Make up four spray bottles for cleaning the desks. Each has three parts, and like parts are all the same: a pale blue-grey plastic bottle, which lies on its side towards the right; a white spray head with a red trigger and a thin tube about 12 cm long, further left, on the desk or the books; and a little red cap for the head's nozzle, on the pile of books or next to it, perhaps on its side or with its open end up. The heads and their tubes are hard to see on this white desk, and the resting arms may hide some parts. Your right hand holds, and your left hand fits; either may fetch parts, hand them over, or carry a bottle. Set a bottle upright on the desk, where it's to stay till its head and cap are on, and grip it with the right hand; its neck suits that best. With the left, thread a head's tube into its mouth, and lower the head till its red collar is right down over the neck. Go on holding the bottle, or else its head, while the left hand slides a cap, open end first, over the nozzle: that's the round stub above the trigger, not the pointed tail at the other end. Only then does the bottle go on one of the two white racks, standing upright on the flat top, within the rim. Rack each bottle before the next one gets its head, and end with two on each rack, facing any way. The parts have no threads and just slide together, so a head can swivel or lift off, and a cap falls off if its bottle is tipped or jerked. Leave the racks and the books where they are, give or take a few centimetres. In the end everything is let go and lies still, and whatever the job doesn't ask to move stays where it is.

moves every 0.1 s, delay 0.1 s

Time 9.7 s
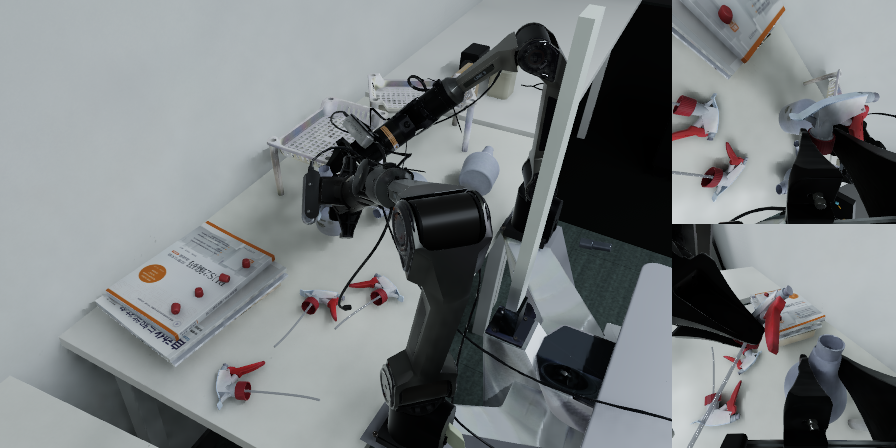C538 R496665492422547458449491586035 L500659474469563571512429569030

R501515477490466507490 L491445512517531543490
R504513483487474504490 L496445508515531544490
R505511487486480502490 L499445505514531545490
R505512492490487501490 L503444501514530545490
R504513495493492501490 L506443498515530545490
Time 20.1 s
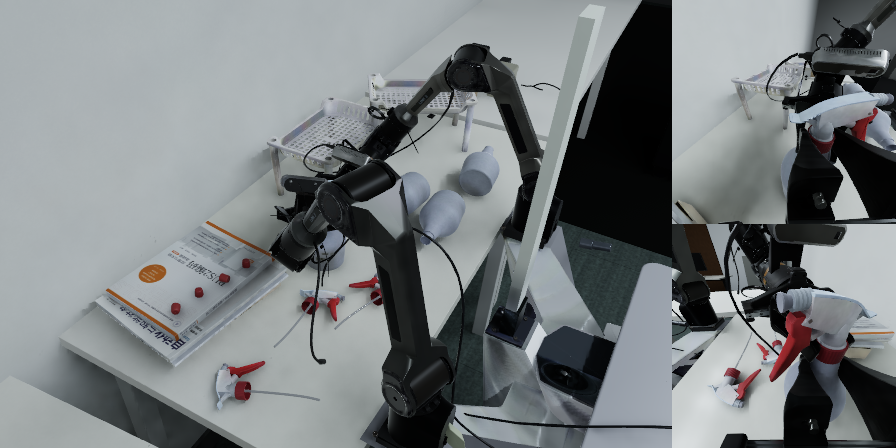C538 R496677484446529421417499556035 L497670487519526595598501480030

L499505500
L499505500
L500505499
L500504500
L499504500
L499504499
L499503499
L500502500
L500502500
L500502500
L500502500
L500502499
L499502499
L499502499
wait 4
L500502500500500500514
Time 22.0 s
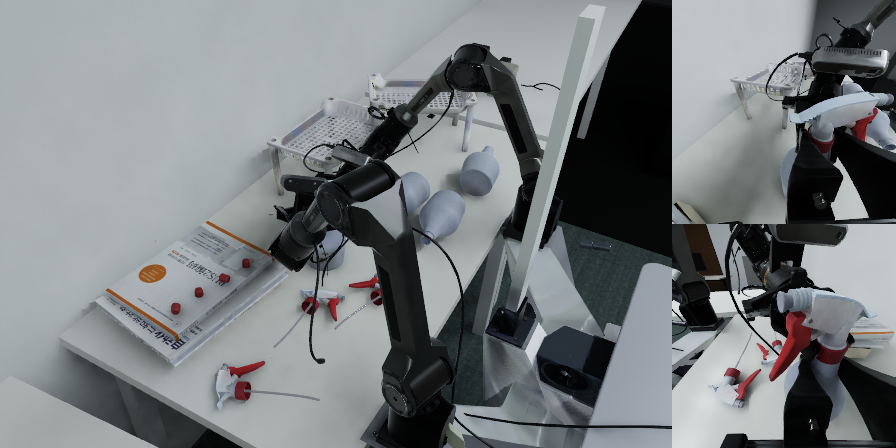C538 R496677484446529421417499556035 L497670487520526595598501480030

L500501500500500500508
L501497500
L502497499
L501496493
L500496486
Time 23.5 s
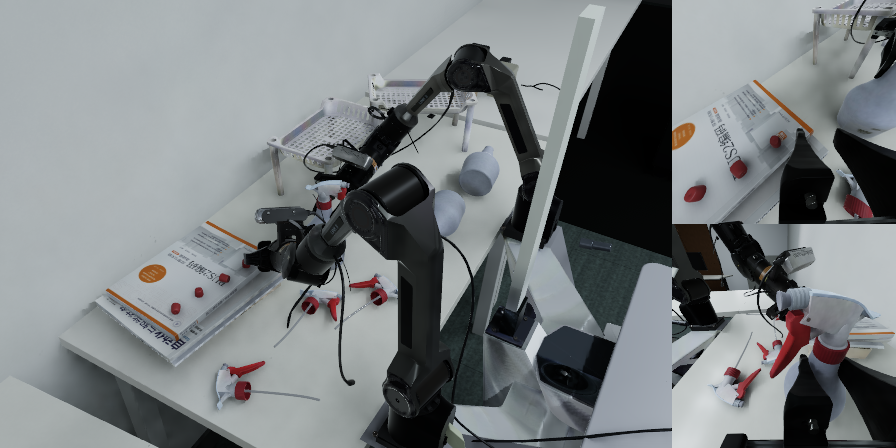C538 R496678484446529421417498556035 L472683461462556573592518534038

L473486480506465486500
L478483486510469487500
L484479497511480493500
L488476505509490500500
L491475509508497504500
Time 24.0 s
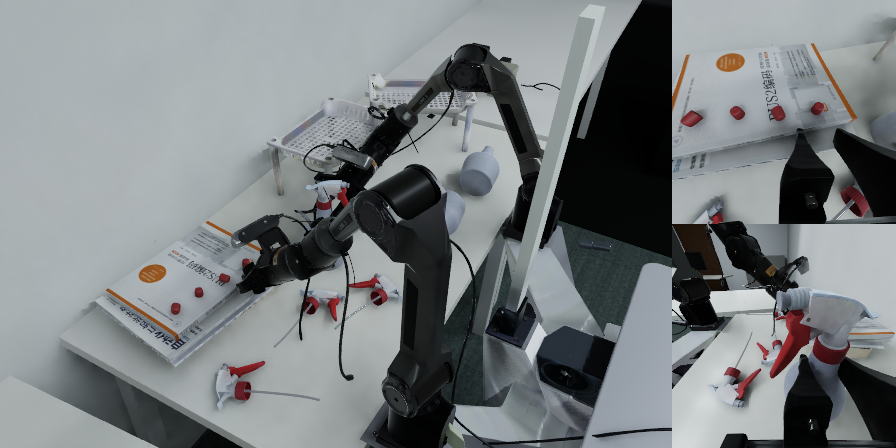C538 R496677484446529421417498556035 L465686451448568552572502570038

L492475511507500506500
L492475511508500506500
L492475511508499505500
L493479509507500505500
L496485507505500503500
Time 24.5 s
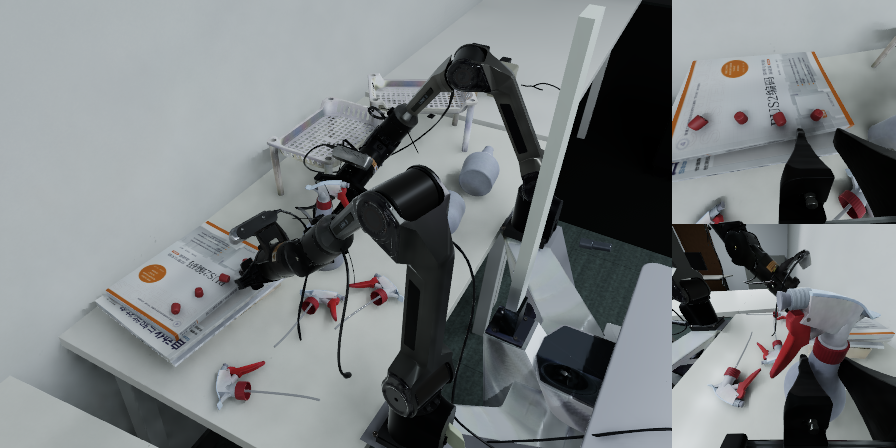C538 R496677484446529421417498556035 L463683452446565553571501571038

L498492504503500502500
L499497502
hold
hold
hold
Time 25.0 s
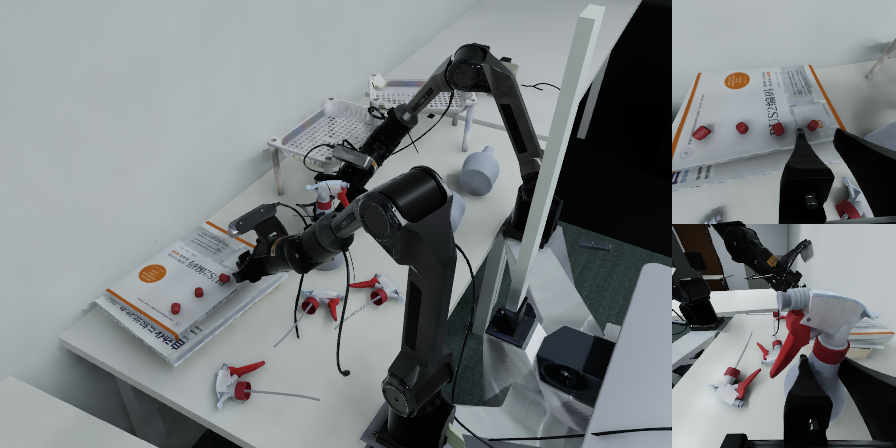C538 R496677484446529421417498556035 L462680454444562555571500571038

hold
L498505504499500500494
L496509508499500500494
L495513510499500500492
L494515509499500499495
L495514507
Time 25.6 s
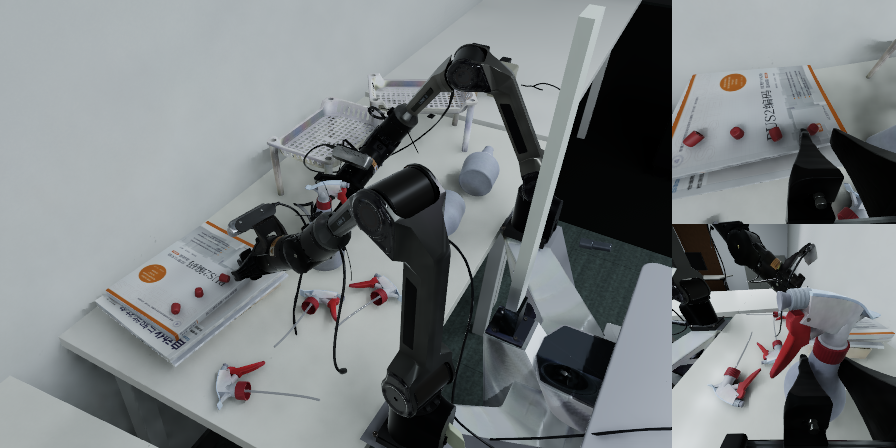C538 R496677484446529421417498556035 L461682456444561556571501570029

L496512506
L497511506
L497508504
L497509503
L497510503
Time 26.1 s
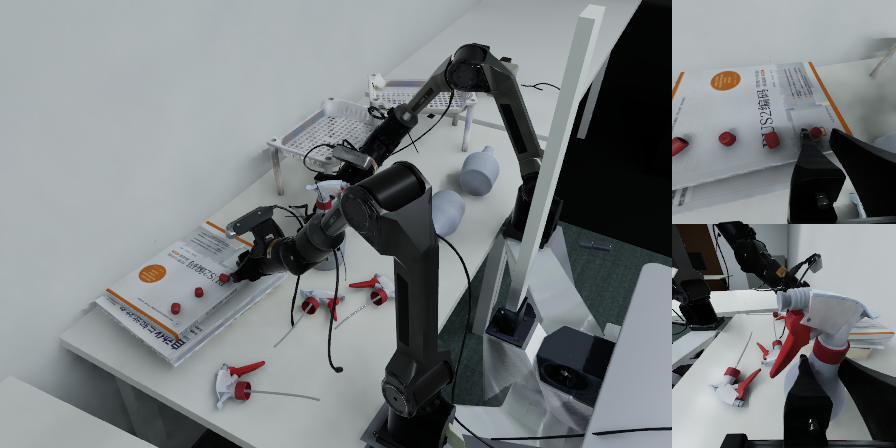C538 R496677484446529421417498556035 L460685459445562556571501570028

L498509502
L498507501
L499506500
L499505500500500499494
L499505500499500499494
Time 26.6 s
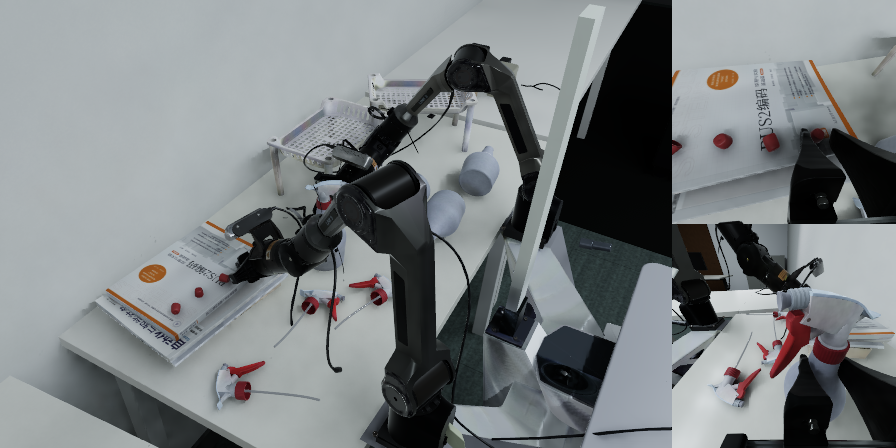C538 R496677484446529421417498556035 L459686459444562556571501570025

L499505499499499499488
L499504499499499499488
L500503499500500499490
L500503499500500499492
L500502499500500499495
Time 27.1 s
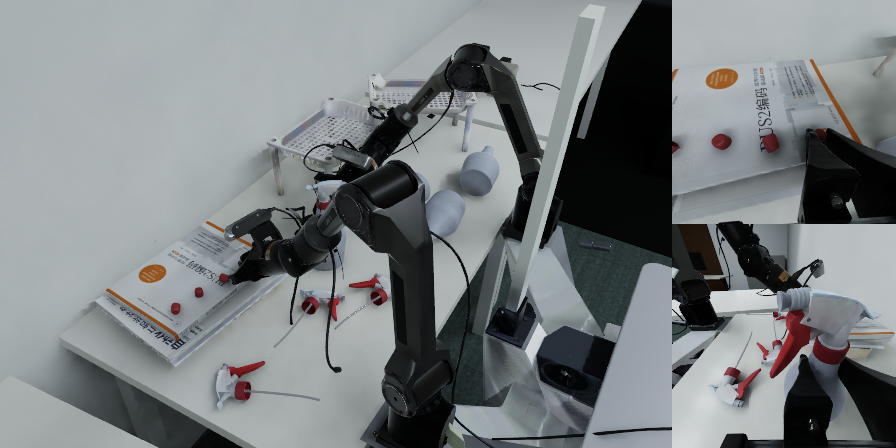C538 R496677484446529421417498556035 L459687460445562556571500570015

L501502499499500500495
L501502499499500500504
L500502499
L500502498
L500502499
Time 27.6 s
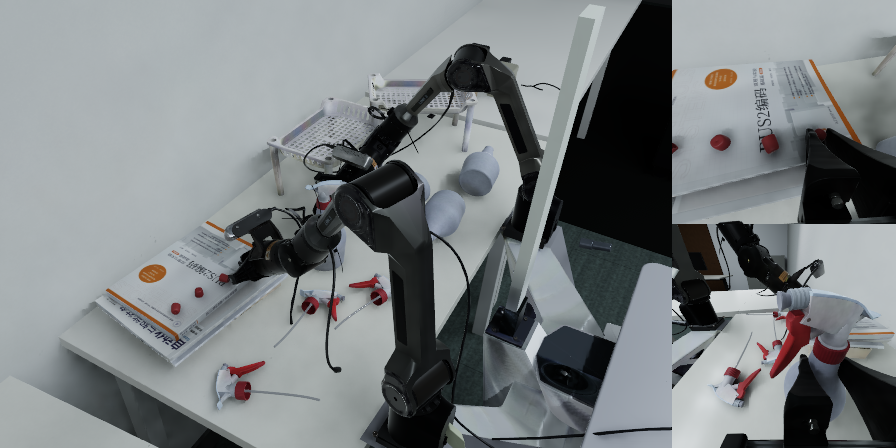C538 R496677484446529421417498556035 L459687460445562556572501570015

hold
hold
hold
hold
hold
hold
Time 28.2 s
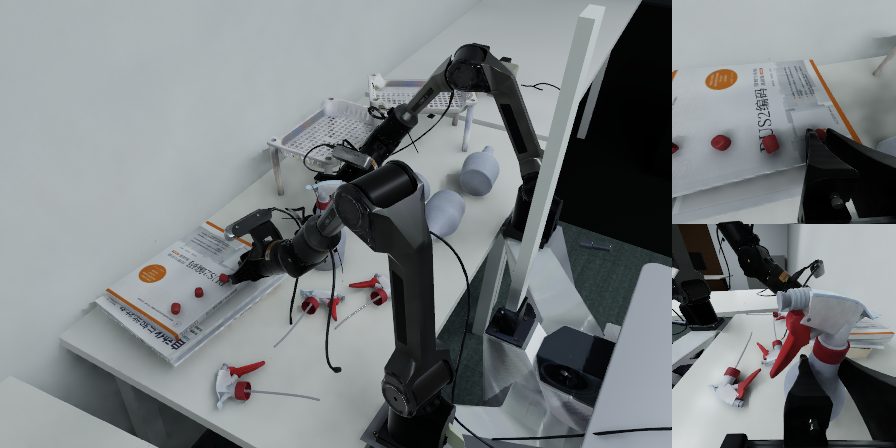C538 R496677484446529421417498556035 L459687460444562556571501570015

L501495500
L502488500
L509480503494506501500
L517472506489512503500
L529470512484522507500
L537473516480529510500
L541477515477534512500
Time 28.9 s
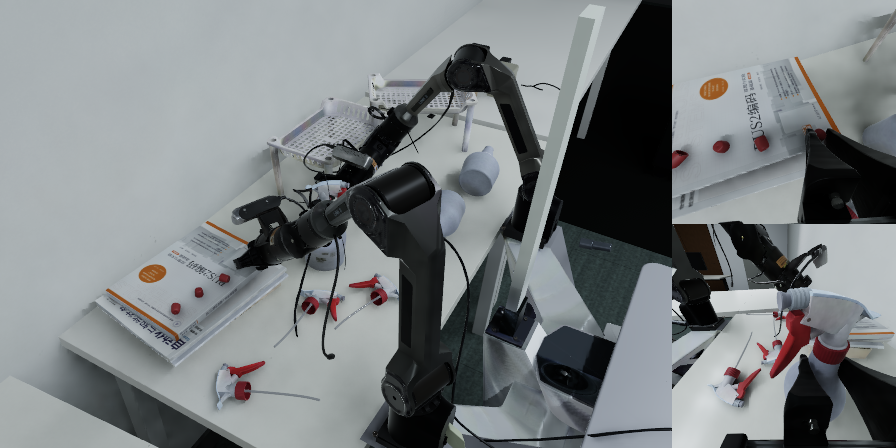C538 R496677484446529421417498556035 L465682461452569553580511559015

L542478513477536513500
L543477512479536513500
L544476511481536512500
L544475510482537512500
L543475508483538513500
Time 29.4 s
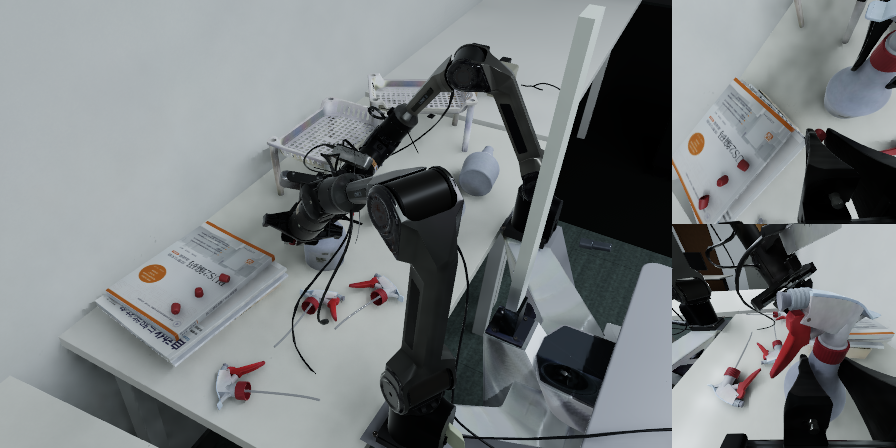C538 R496677484446529421417498556035 L483677466468581549594534505015

L543474507485539513500
L543473507486539513500
L541472507488539514500
L541472507490539514500
L537472507491540516500
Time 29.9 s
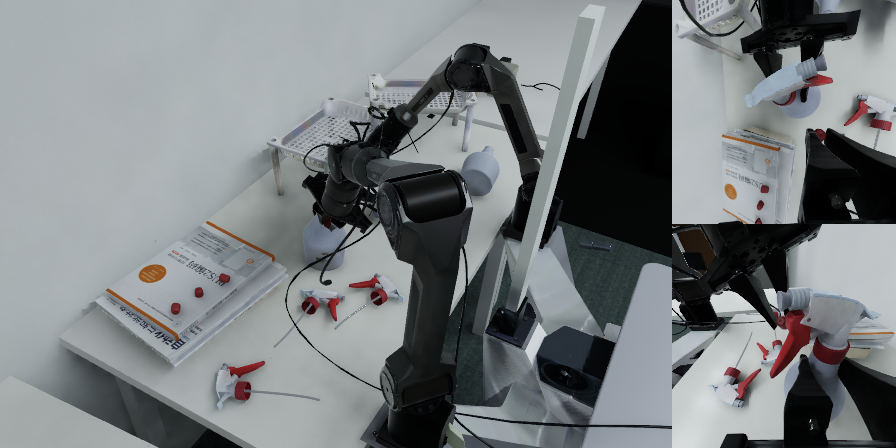C538 R496677484446529421417498556035 L503669470483589543570542442015

L534471508493540517500
L528471511494539519500
L524472513496538521500
L515475516497535522500
L508479517497532521500
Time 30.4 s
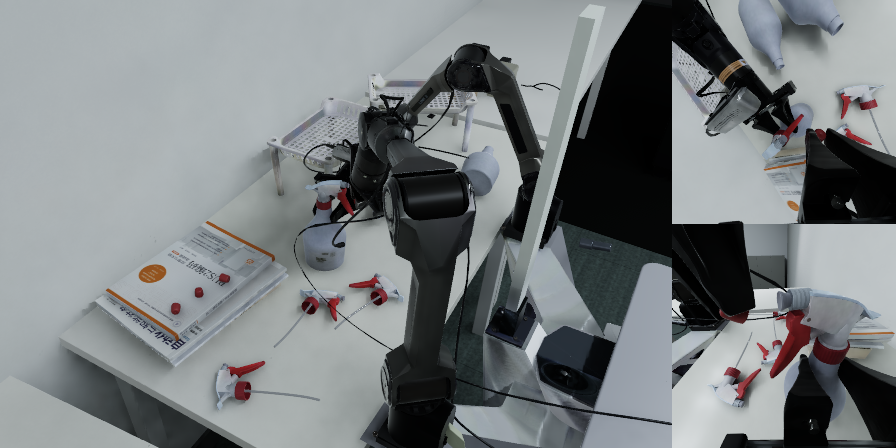C538 R496677484446529421417498556035 L514660475486589544524546414015

L498485515498522515500
L491490512499514508500
L490494506499507503500
L492495503500503501500
L496495500
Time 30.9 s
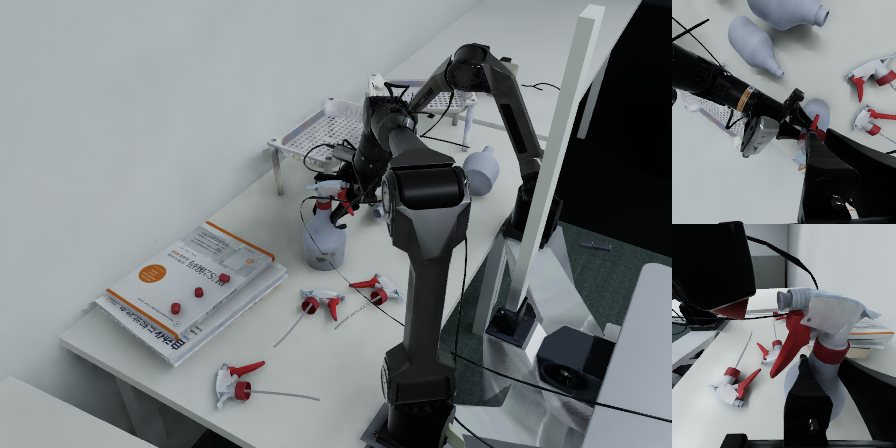C538 R496677484446529421417498556035 L514658480485588544493544410015

L497494500
L498494500
L498494499
L498493500
L498494499
L499495499
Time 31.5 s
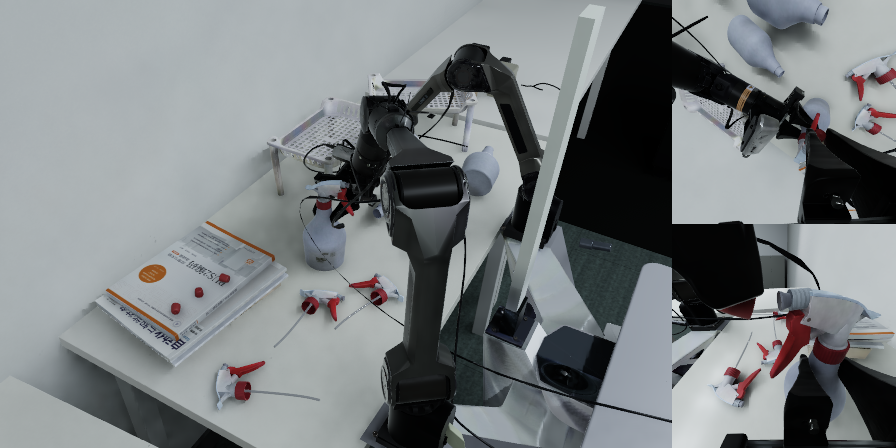C538 R496677484446529421417498556035 L513657481485588544493544410015

L499496499
L500497499
L500497500
L500498500
hold
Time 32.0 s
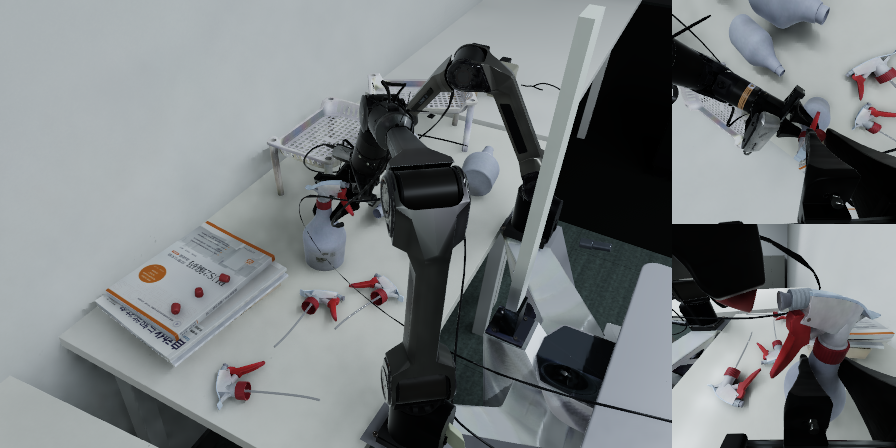C538 R496677484446529421417498556035 L513657480485588545493544411015

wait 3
L499500502500498501500
L498499505501497503500
L495499505501497503500
L493501505
L494503504
L494504504
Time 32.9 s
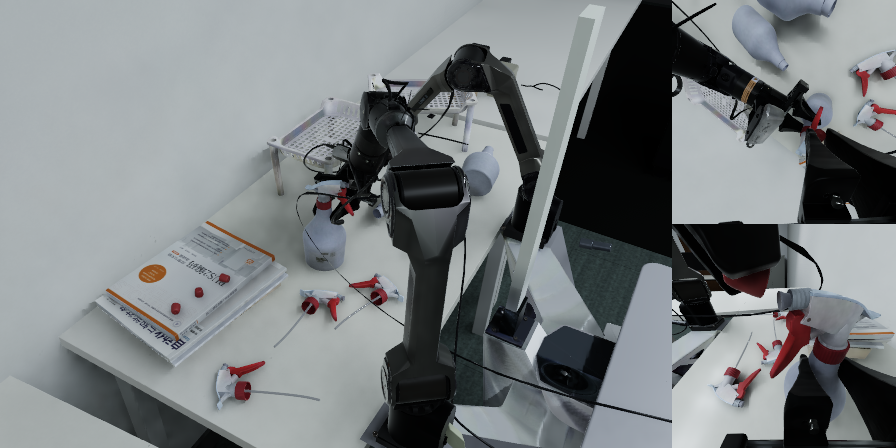C538 R496677484446529421417498556035 L511655481482587546494546411015

L494505504
L493504505
L494505505
L495506504
L496507504500500501500
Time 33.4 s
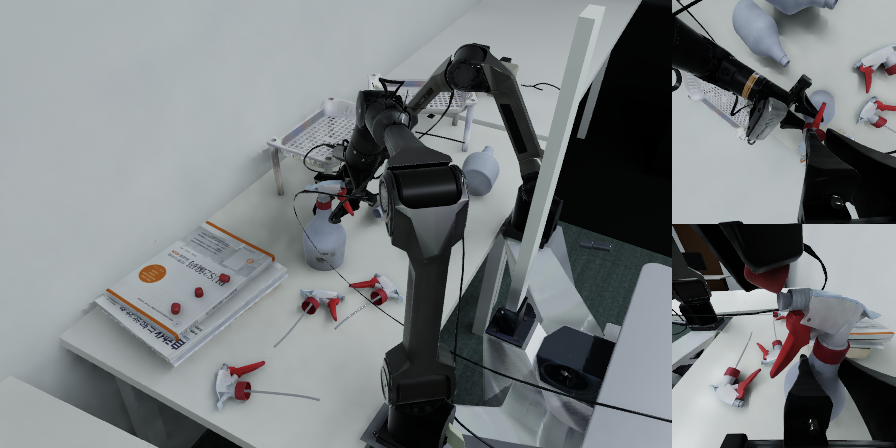C538 R496677484446529421417498556035 L509655482481587546494546411015

L497508504500500503500
L497509504501500507500
L497511503502500510500
L496512502503499514500
L495509502505499516500
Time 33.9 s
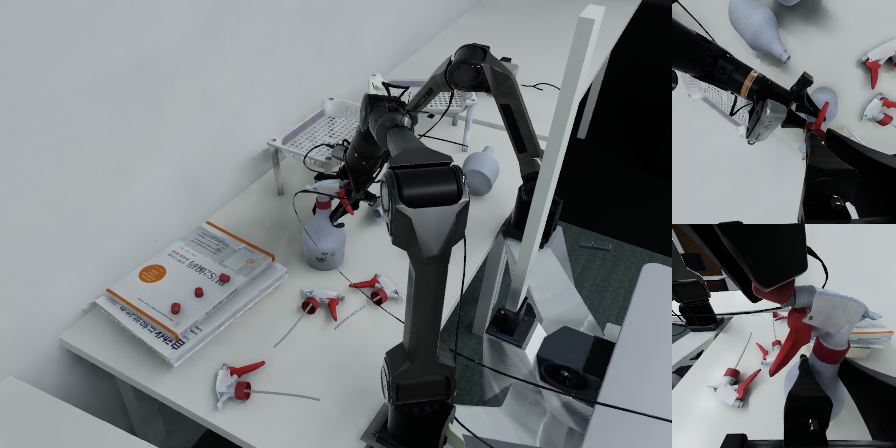C538 R496677484446529421418499557035 L508657482476585547491546412015

L496503503506499518500
L496501504506500518500
L495500504506500516500
L495499504505501514500
L497499503504501509500
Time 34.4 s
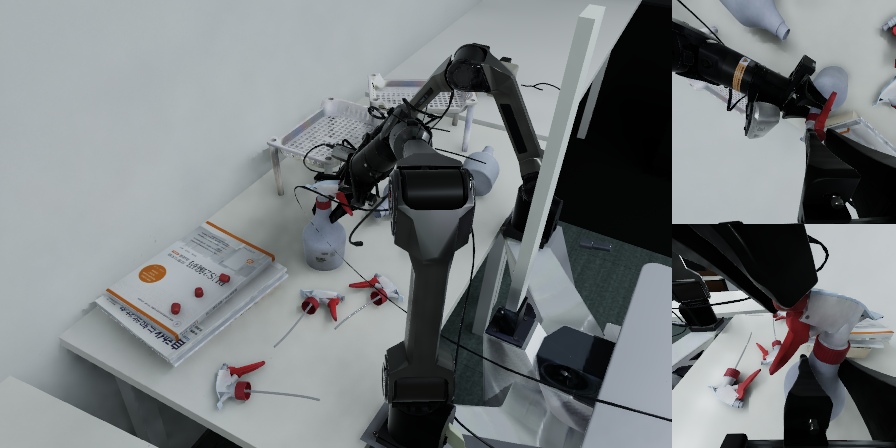C538 R496677484446529421418499557035 L506658483456574551481548414015

L499500503502501505500
L500502502
L501503501
L501503501
L501503501
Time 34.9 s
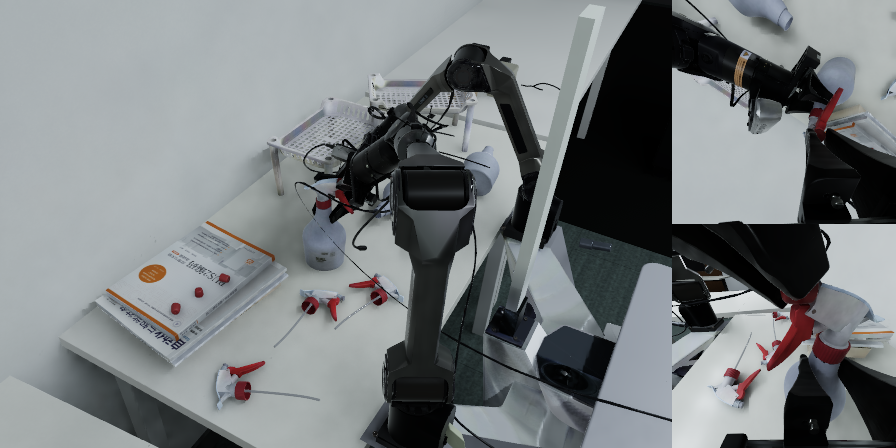C538 R496677484446529421418499557035 L505657483452570553478549416015

L501503501
L501503501
L501503500
L501502500
L500502500
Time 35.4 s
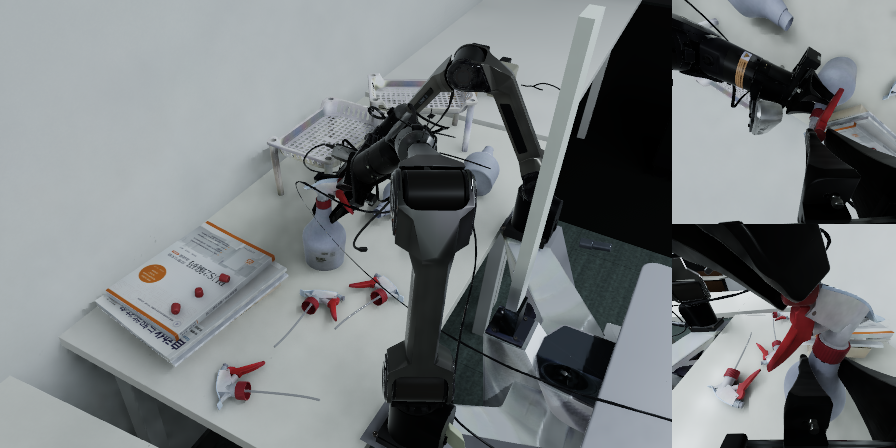C538 R496677484446529421418499557035 L505657484452569554477549416015

hold
hold
L500501500500500500514
L500501500500500500512
L501501500500500500506
hold
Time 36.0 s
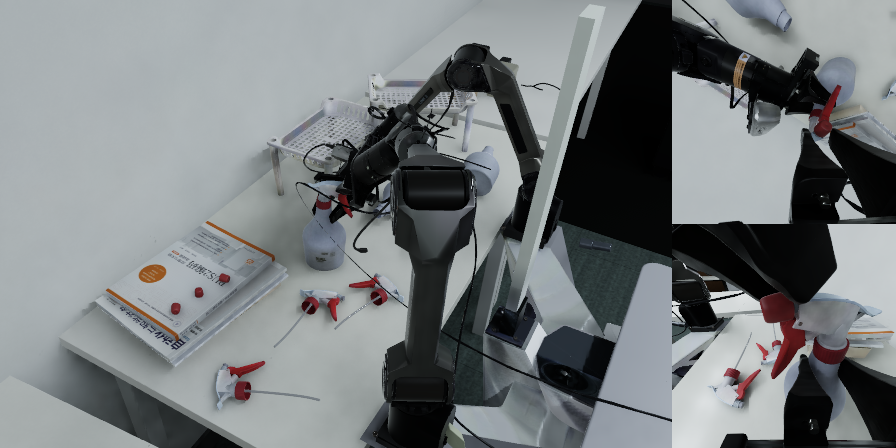C538 R496677484446529421418499557035 L505657483452570553477549416026

L507495496
L513490491
L516486487
L516482484
L510486487
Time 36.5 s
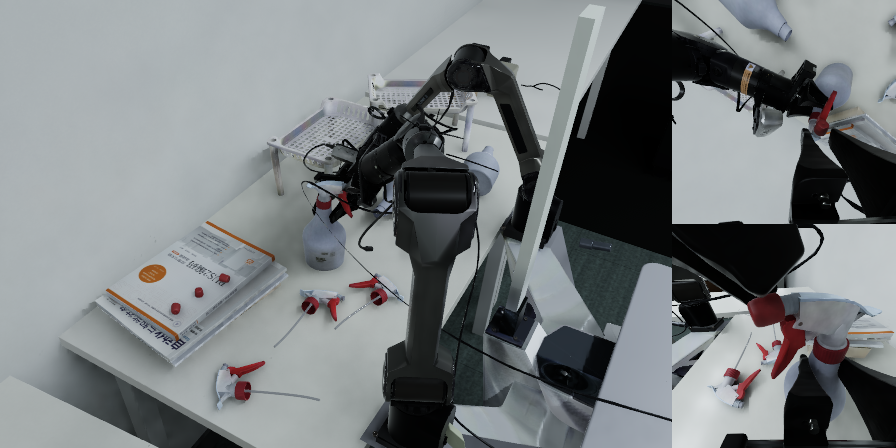C538 R496677484446529421418499557035 L509655482453569554476549416026

L505491491
L501495494
L500496496
L500496496
L500496496
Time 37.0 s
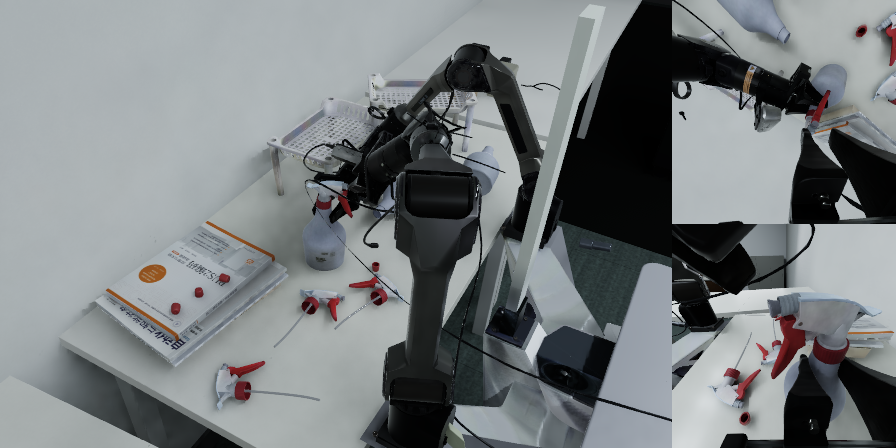C538 R496677484446529421418499557035 L511654480452569554476549416026

L500497497
L500498498
hold
hold
hold
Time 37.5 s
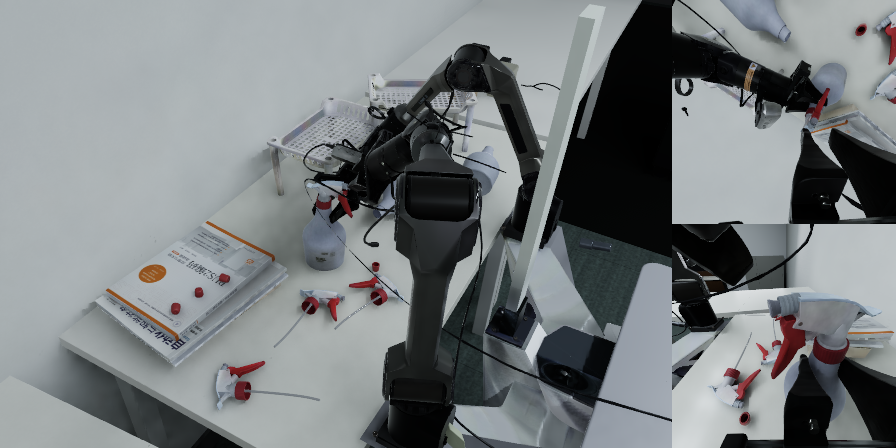C538 R496677484446529421418499557035 L511653479452569554477549416026

hold
L498500499502496497508
L495500498503492494508
L487500495507482488500
L481500493510474483500
L475500491512468479500
L473500490513465478500
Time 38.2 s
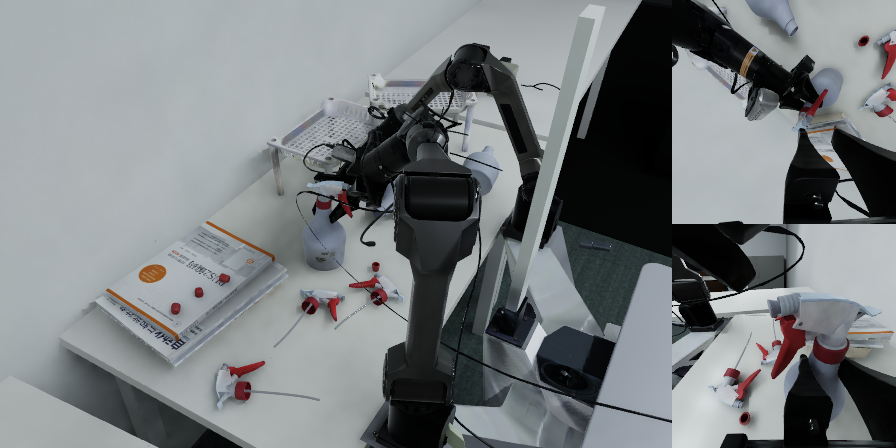C538 R496677484446529421418499557035 L508653477451572550500557418033

L471503489513464479500
L470505489512463479500
L469508489512463480500
L468511488511462480500
L468515487510462480500
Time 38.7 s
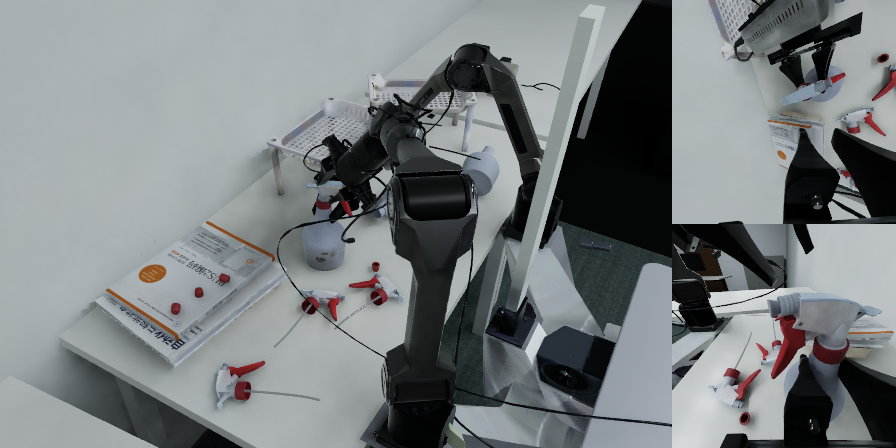C538 R496677484446529421418499557035 L496655471451580535560560447033

L467516486509461481500
L467517485509461482500
L466518484509460483500
L466519484509460484500
L465519484509460484500
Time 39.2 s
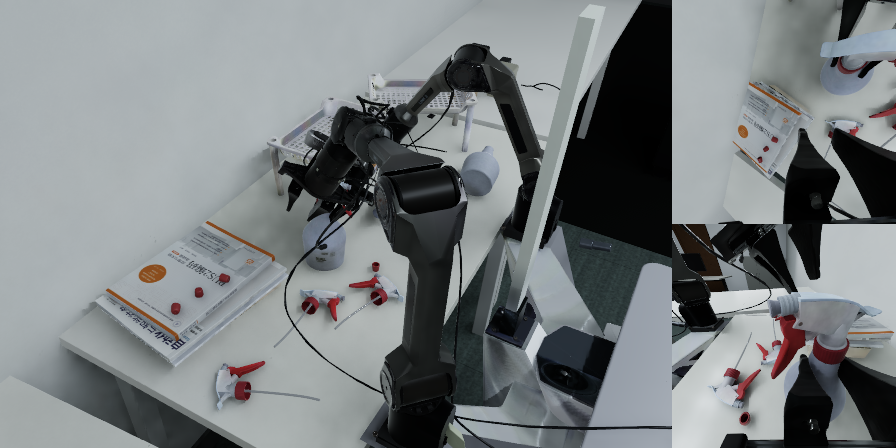C538 R496677484446529421418499557035 L484661464455587521588547491033

L465519483509460485500
L465519483509460485500
L465519482510459486500
L465520482510459487500
L465519482510459488500
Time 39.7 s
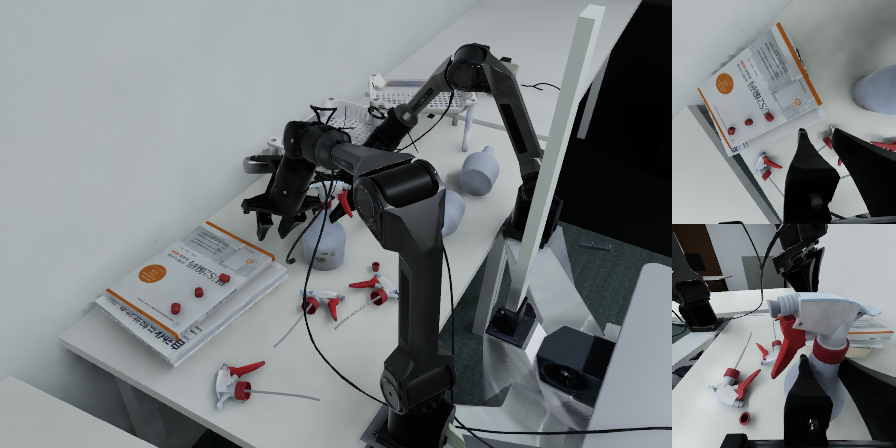C538 R496677484446529421418499557035 L471669456465593510584526547033

L465519482510459488500
L467519482511460489500
L468518482511462489500
L474514488508471492500
L480509493507479495500
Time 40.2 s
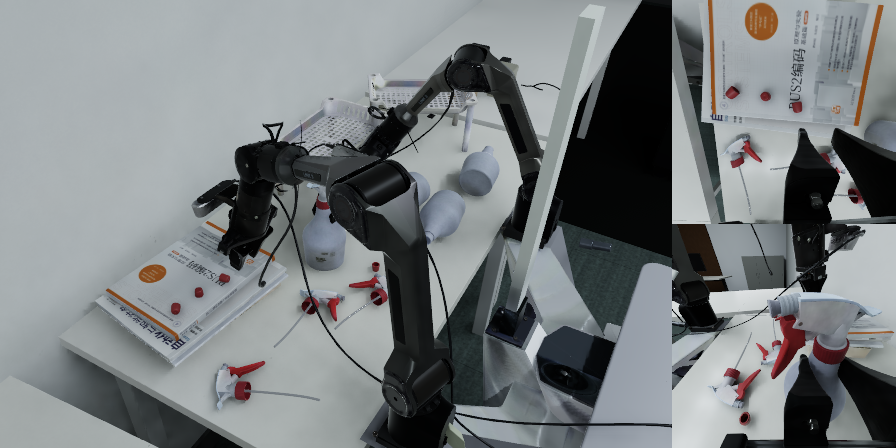C538 R496677484446529421418499557035 L458677447478597505544505590033

L487505497504489498500
L492503500502495500500
L493502501
L493502501
L493502502
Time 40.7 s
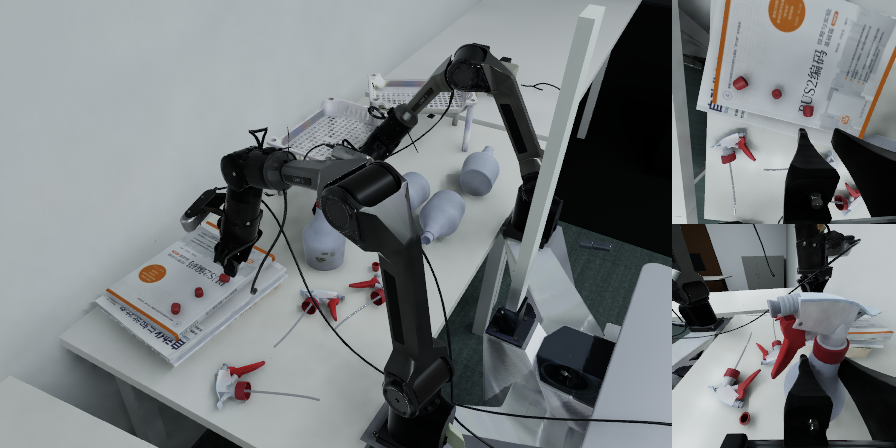C538 R496677484446529421418499557035 L457677446479598506536502593033

L493502502
L493501501
L495500501
L497499500
hold
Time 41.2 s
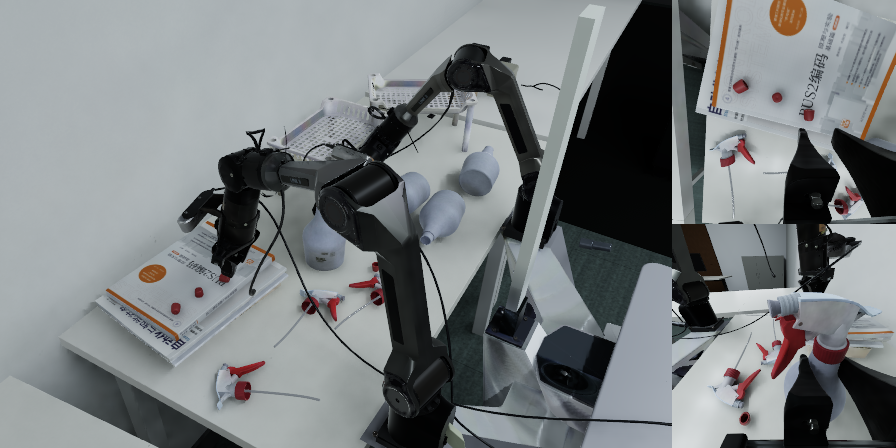C538 R496677484446529421418499557035 L456678447479597506535502593033

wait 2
L498506501500499500494
L496512501500498500494
L494517501500497499500
L495517500
L497516499
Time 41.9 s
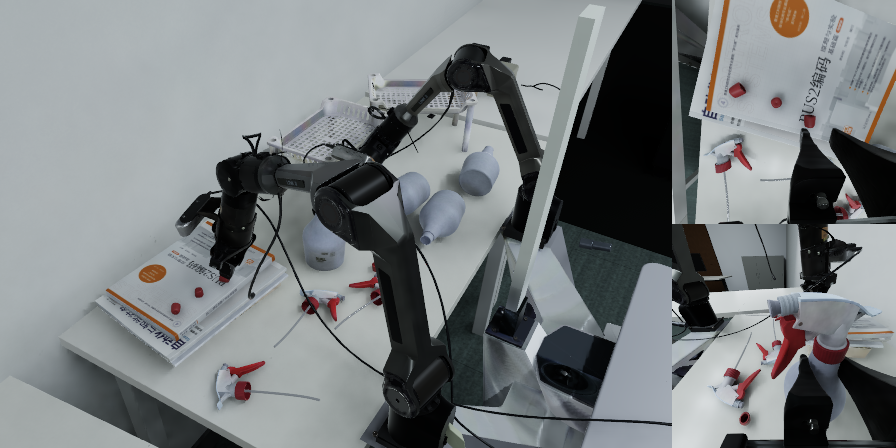C538 R496677484446529421418499557035 L454681448478597507533501594028

L498514499500499499500
L499513498
L501510498
L502510498
L502511498
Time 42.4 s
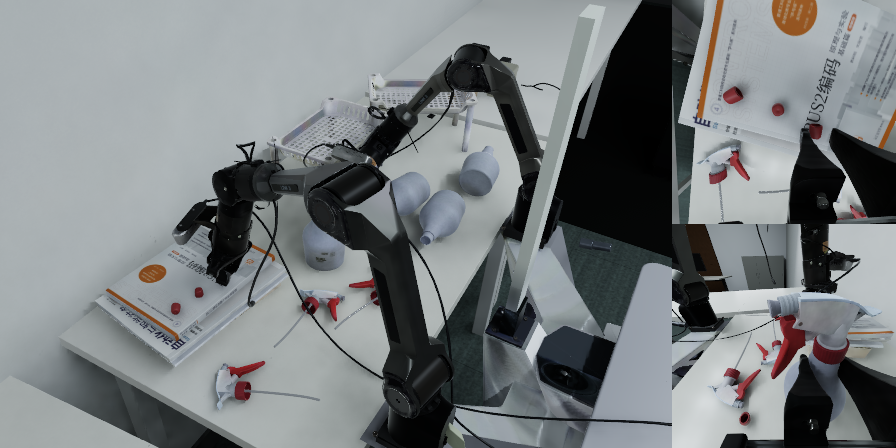C538 R496677484446529421418499557035 L452685448478597507533501595028

L502511498499499499500
L502509498
L503507497
L503505497
L503504497
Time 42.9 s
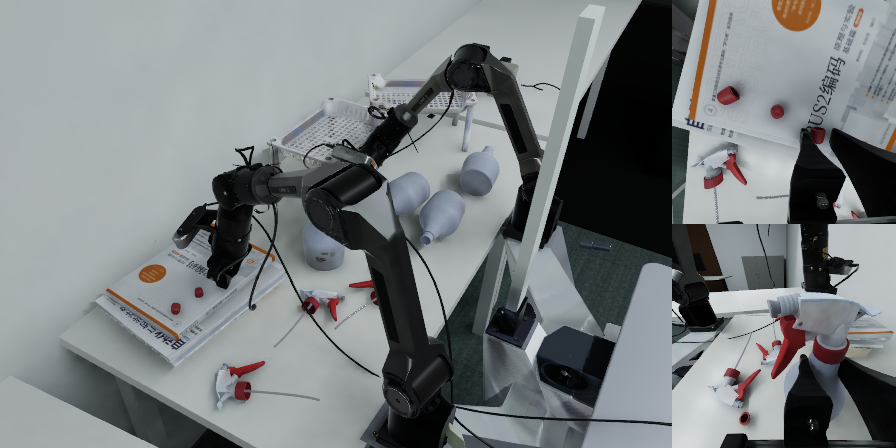C538 R496677484446529421418499557035 L452687448478597507532500595028

L503504497499500499494
L503504497499500499494
L503503498499500499488
L503503499499500499488
L503503499499500499490
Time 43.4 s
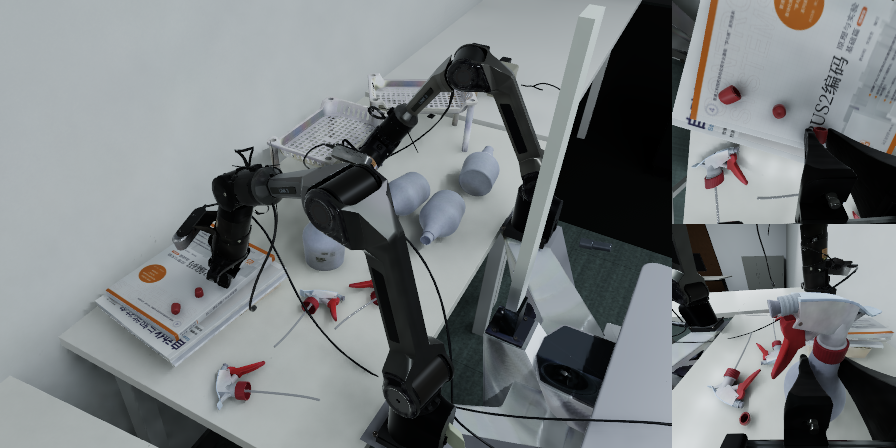C538 R496677484446529421418499557035 L451688448478597507531500595015

L503503499499500499492
L502503499499500499492
L502502499499500499495
L502502498499500499504
L502502498
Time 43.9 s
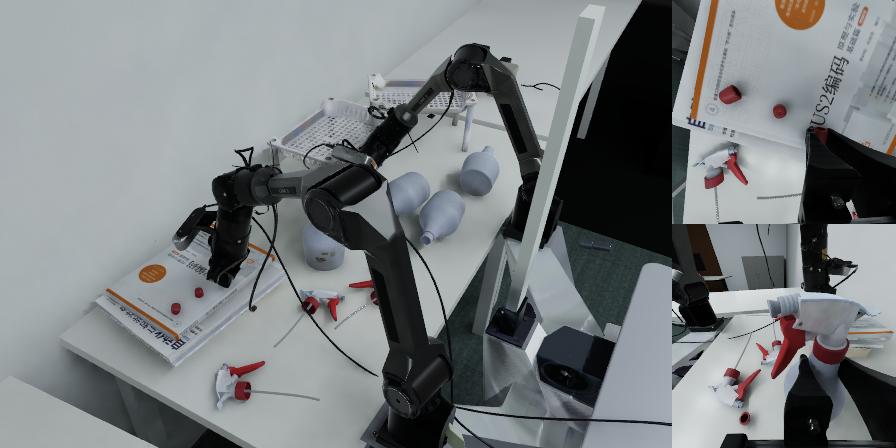C538 R496677484446529421418499557035 L451688448478597507531500595015

L502502499
L501502499
L501502499
L501502499
L501502499
hold
L502494500
L503488500
L517477506500501497500
L531466512501502495500
L551460522503504492500
L563456532507505491500
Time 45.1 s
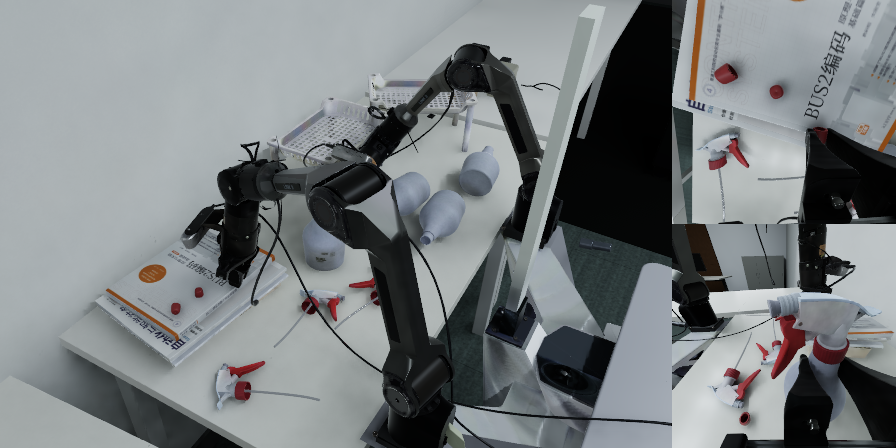C538 R496677484446529421418499557035 L459685447485599502532503595015

L571457535509505490500
L574459535510505489500
L573460533511505489500
L571461532512505489500
L565463531513503490500
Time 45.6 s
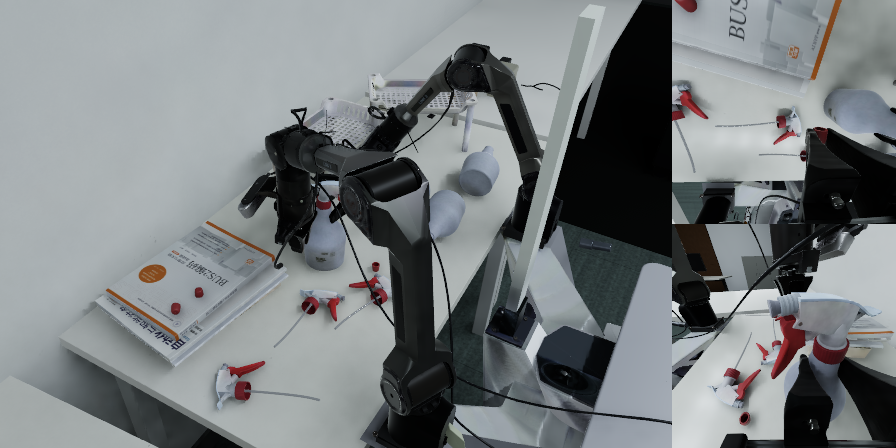C538 R496677484446529421418499557035 L489674459503600509538491592015

L560464530514501491500
L552465531514498492500
L546466532515495493500
L537466535515490493500
L530465538517486494500
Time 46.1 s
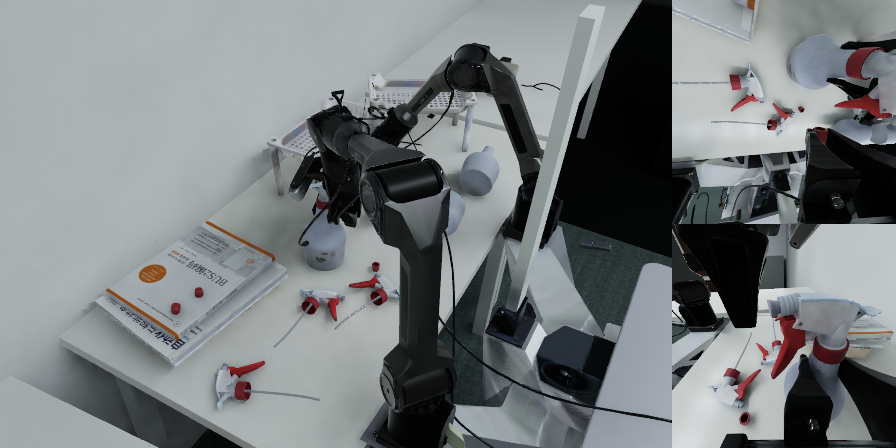C538 R496677484446529421418499557035 L512667469516597519534476591015

L515468535515486495500
L505472531513488495500
L495476524510493496500
L490482519508496496500
L490485514506499498500
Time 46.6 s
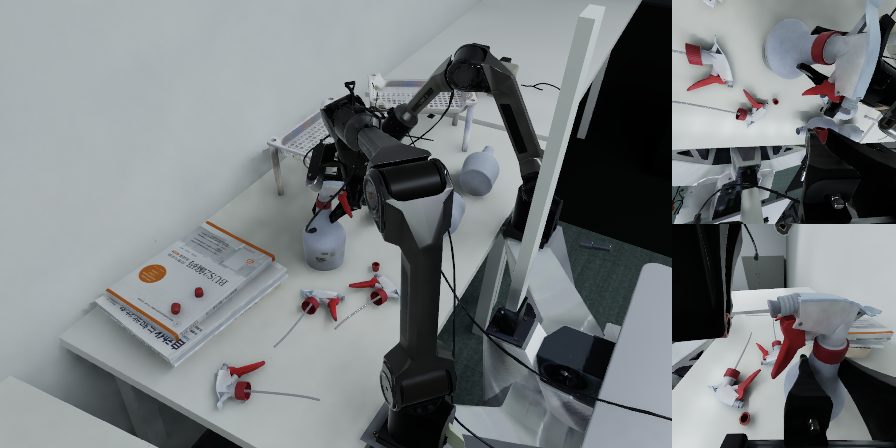C538 R496677484446529421418499557035 L517662478520593530518466592015

L492486510505500499500
L495485507505501500500
L497485506505501501500
L498485506506501501500
L498485507506501501500
